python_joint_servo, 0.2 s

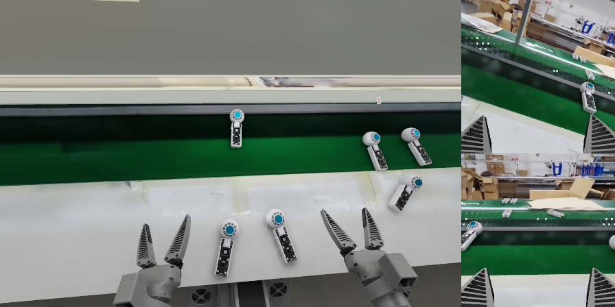R joints -142 4 9 -166 5 -24 6, 359 -271 167, 94 -3 -35, -3 -100 1, 118. L joints 141 -18 -10 -167 -18 32 -12, 358 252 160, 93 -2 -36, 11 -94 33, 119. Camera 288 116 758, 42 -9 -90, -6 -100 7
right.servo_j([-2.483, 0.075, 0.159, -2.899, 0.081, -0.422, 0.097])
right.gripper.move(0.118)
left.servo_j([2.455, -0.311, -0.167, -2.917, -0.307, 0.553, -0.208])
left.gripper.move(0.119)

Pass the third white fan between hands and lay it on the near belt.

right.servo_j([-2.516, 0.064, 0.133, -2.899, 0.063, -0.405, 0.095])
right.gripper.move(0.101)
